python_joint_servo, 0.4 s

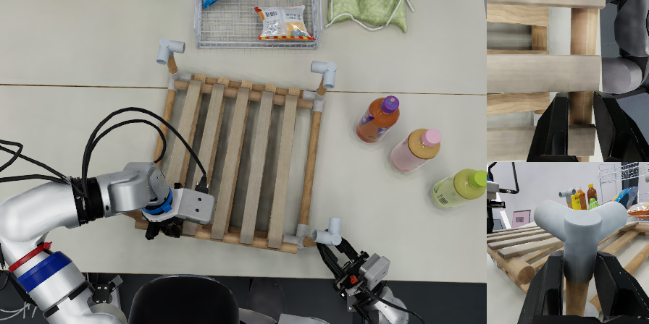R joints 32 -35 -9 -6 57 -23 64, 163 -200 114, 77 63 9, 64 -74 -21, 21. L joints -110 58 -96 -24 -67 52 -50, 178 66 105, -32 -20 -93, -95 14 29, 18. Camera 75 -54 947, 26 0 -96, 1 -100 0
right.servo_j([0.557, -0.608, -0.162, -0.105, 0.989, -0.394, 1.117])
right.gripper.move(0.021)
left.servo_j([-1.920, 1.020, -1.679, -0.416, -1.161, 0.914, -0.880])
left.gripper.move(0.018)

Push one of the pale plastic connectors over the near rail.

right.servo_j([0.557, -0.608, -0.163, -0.105, 0.989, -0.392, 1.118])
right.gripper.move(0.015)
left.servo_j([-2.066, 0.886, -1.712, -0.050, -1.068, 0.872, -1.356])
left.gripper.move(0.004)
